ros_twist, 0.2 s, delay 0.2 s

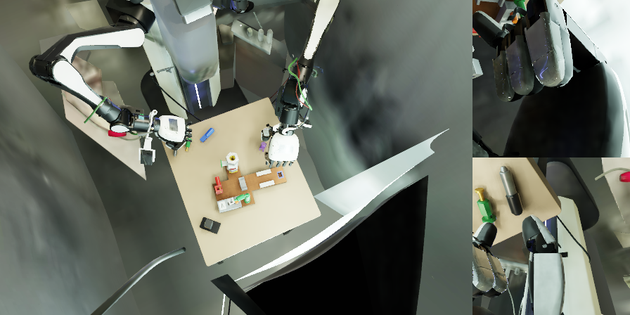R 241 -160 48, -41 23 -88, -43 -90 -4, 31, tips 43 101 66, 46 44 72, 22 75 5, 35 74 -9, 46 75 -28. L 410 116 126, -38 -69 -62, 92 -28 -26, 34, tips 38 -104 73, 39 -44 75, 22 -73 14, 36 -74 -2, 51 -73 -16. Camera 766 -135 1452, -26 10 -96, 37 93 0

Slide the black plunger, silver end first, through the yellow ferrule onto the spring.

right_twist: {linear: {x: -0.002, y: -0.004, z: -0.024}, angular: {x: 0.00, y: 0.00, z: 0.01}}
right_gripper: {position: 0.028}
right_thumb: {thumb_x: 0.000, thumb_y: 0.000, thumb_z: 0.000}
right_index: {index_x: 0.000, index_y: 0.000, index_z: 0.000}
right_middle: {middle_x: 0.000, middle_y: 0.000, middle_z: 0.000}
right_ring: {ring_x: 0.000, ring_y: 0.000, ring_z: 0.000}
right_little: {little_x: 0.000, little_y: 0.000, little_z: 0.000}
left_twist: {linear: {x: 0.000, y: 0.000, z: 0.000}, angular: {x: 0.00, y: 0.00, z: 0.00}}
left_gripper: {position: 0.039}
left_thumb: {thumb_x: 0.000, thumb_y: 0.000, thumb_z: 0.000}
left_index: {index_x: 0.000, index_y: 0.000, index_z: 0.000}
left_middle: {middle_x: 0.000, middle_y: 0.000, middle_z: 0.000}
left_ring: {ring_x: 0.000, ring_y: 0.000, ring_z: 0.000}
left_little: {little_x: 0.000, little_y: 0.000, little_z: 0.000}
